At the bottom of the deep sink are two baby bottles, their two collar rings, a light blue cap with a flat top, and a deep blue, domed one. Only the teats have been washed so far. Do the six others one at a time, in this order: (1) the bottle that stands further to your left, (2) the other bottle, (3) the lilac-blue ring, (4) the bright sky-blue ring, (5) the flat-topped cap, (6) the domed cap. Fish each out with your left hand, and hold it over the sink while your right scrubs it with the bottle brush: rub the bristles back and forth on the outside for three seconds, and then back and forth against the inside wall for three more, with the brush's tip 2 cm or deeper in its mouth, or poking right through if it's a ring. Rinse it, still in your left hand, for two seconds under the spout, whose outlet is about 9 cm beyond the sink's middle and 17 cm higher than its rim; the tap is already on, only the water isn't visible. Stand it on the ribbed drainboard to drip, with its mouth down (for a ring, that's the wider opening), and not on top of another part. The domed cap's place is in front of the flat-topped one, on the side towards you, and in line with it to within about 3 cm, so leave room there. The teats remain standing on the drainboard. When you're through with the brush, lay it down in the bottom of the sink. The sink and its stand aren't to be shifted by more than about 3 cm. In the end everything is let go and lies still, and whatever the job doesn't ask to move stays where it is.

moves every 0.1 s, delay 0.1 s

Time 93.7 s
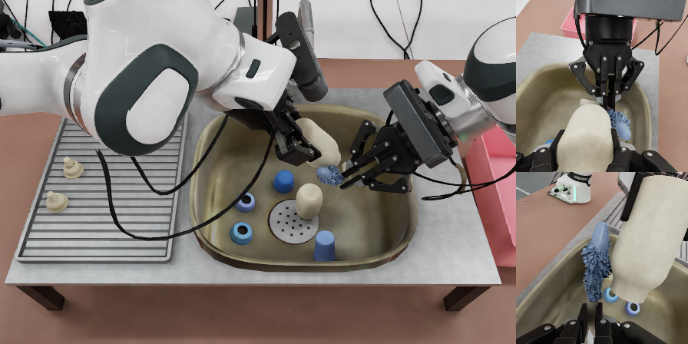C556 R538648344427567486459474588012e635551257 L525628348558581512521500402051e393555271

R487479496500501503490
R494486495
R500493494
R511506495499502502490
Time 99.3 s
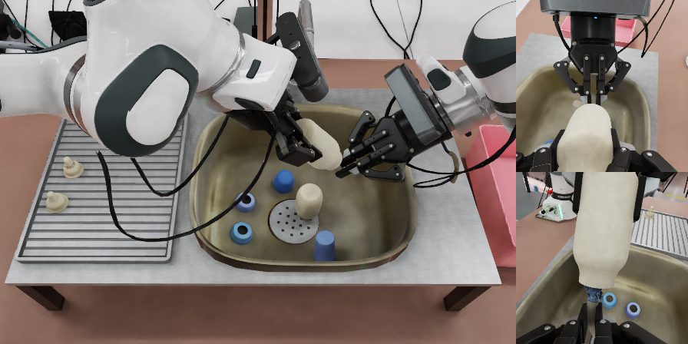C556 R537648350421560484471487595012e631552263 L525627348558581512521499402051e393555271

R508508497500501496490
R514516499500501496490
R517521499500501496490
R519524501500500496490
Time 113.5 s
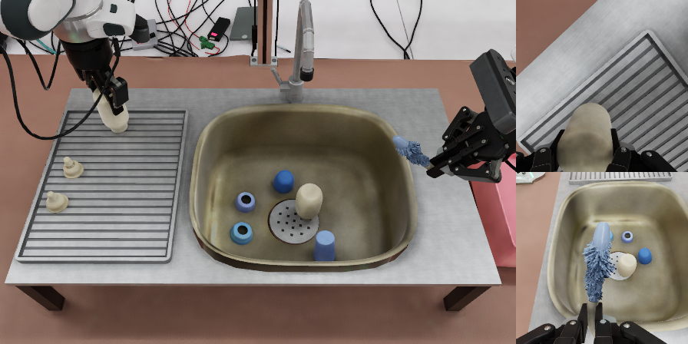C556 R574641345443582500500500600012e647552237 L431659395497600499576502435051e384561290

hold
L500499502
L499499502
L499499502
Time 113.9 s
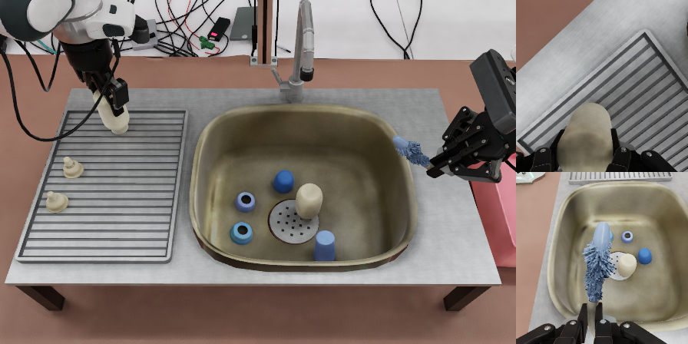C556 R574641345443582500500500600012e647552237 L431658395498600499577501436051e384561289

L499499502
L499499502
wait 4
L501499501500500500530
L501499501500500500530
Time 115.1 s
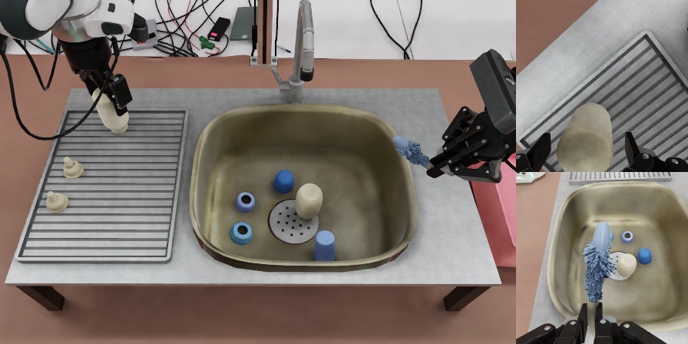C556 R574641345443582500500500600012e647552237 L431658395498600500577501436081e384560289

L501471498
L502455495
L520459477497498502500
L539469459496496504500
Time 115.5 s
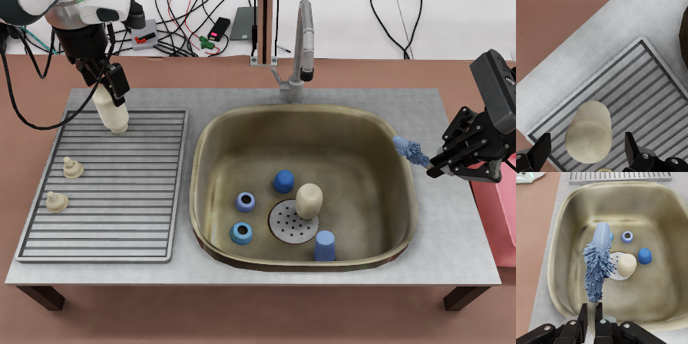C556 R574641345443582500500500600012e647552237 L432648395499600500577501436081e385559287

L557487444495494505500
L565500437494492505500
L565507435494491506500
L560509435494491506500
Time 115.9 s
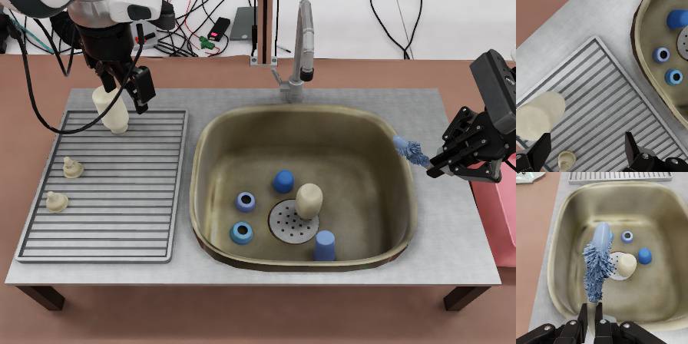C556 R574641345443582500500500600012e647552237 L451644378496600495579500439081e388558283

L557509436495491506500
L557508437495490506500
L558513440495491506500
L561518443495491505500
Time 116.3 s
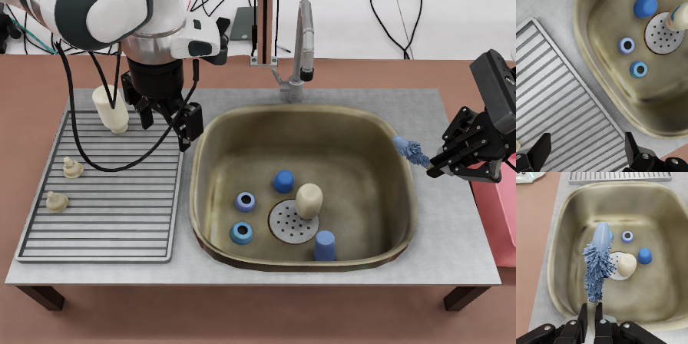C556 R574641345443582500500500600012e647552237 L468645360492599490582501443081e393558281

L563532453497494504500
L564544463497496503500
L562559480500499502500
L559571495502501501500
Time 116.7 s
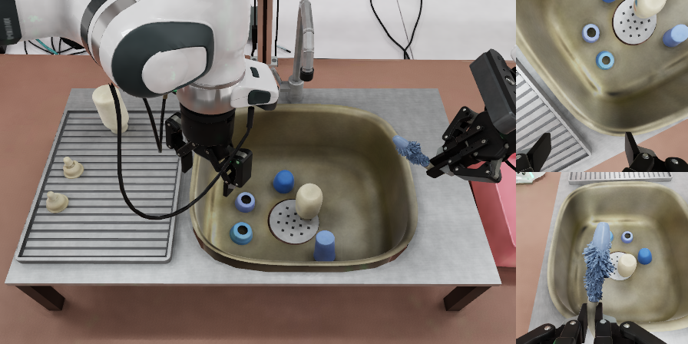C556 R573641345443582500500500600012e647552237 L486652343490599487584501445081e399561282

L554579508504503500500
L551583514505504499500
L554574526508504497500
L559564535510504495500
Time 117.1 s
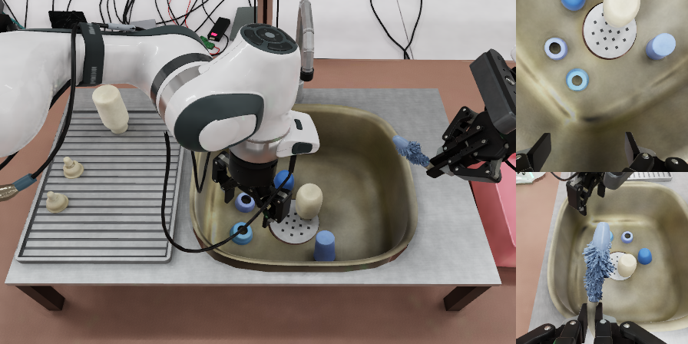C556 R573641345443582500500500600012e647552237 L501674342492599490580500440081e408569291

L564535548513503492500
L567511558515502490500
L561497559515501489500
L553493556514500490500
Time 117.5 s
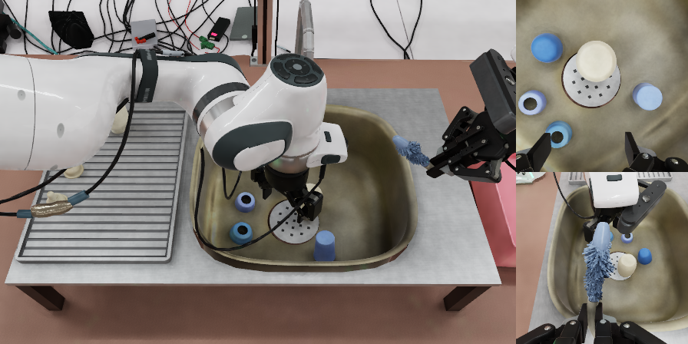C556 R573641345443582500500500600012e647552237 L519685354503600501577498436081e417581299

L536504539510500494500
L523516524506500498500
L513519513504500500500
L509517508503500501500
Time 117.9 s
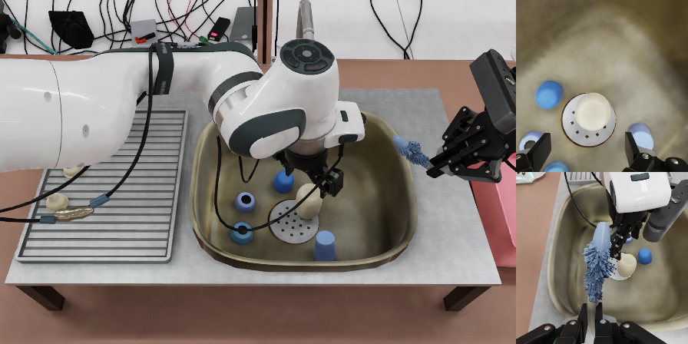C556 R573641345443582500500500600012e647552237 L530684365511599509577497436081e421587301

L506512506503500501500
L505508505503500501500
L504506505503500501500
L503506504503500501500
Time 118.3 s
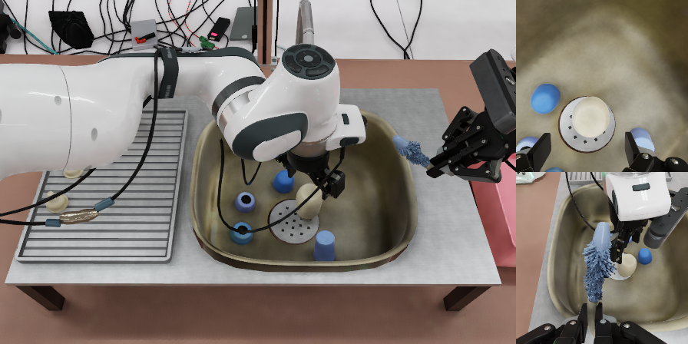C556 R573641345443582500500500600012e647552237 L530685365511599509577497436081e422589302

L503506503
L503506502
L502504501
L501502501
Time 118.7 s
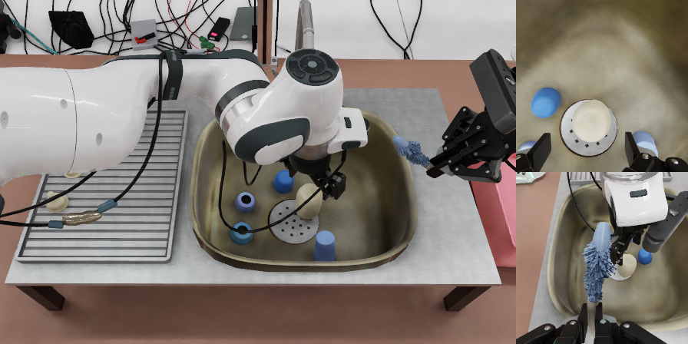C556 R573641345443582500500500600012e647552237 L531687366511599511576499435081e423590302

hold
hold
L499498500
hold
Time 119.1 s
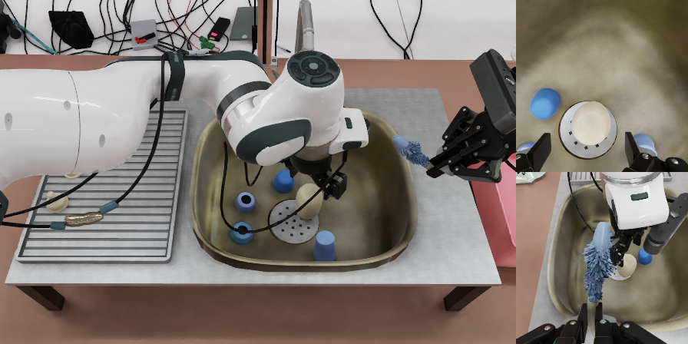C556 R573641345443582500500500600012e647552237 L531687366511599511577499436081e423591302

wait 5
L499504499
L500508500
L500520501
L501531501
L503537501
L504539501
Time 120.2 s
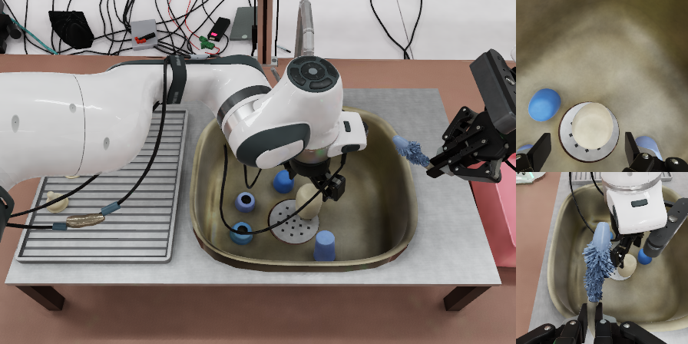C556 R573641345443582500500500600012e647552237 L531691367510599512577500436081e424592303

L504531501
L504522501
L503511502
L503504502
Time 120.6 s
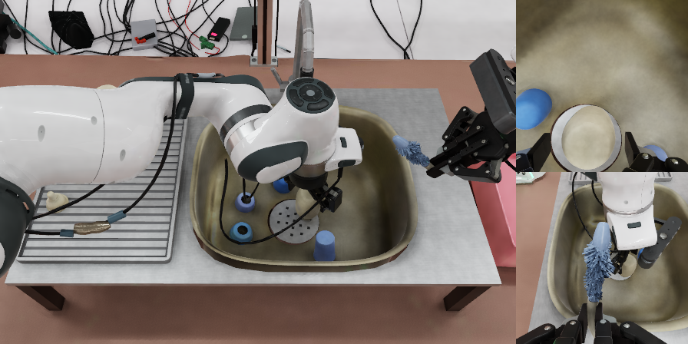C556 R573641345443582500500500600012e647552237 L531700367510599511577499436081e426596304

L503500503
L503500502
L503501502
L503501501
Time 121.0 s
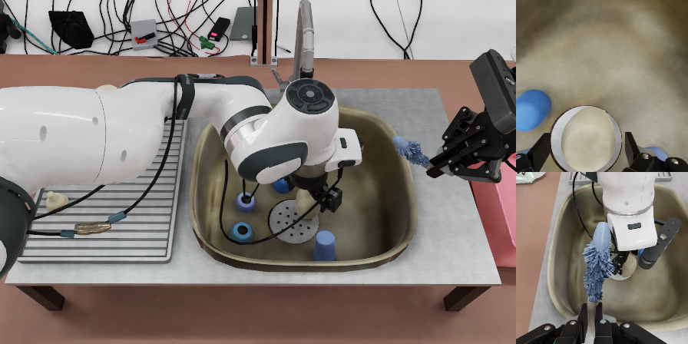C556 R573641345443582500500500600012e647552237 L532701367510599511577499436081e426596304

L502502501
L502502501
L502502501
L501502501
hold
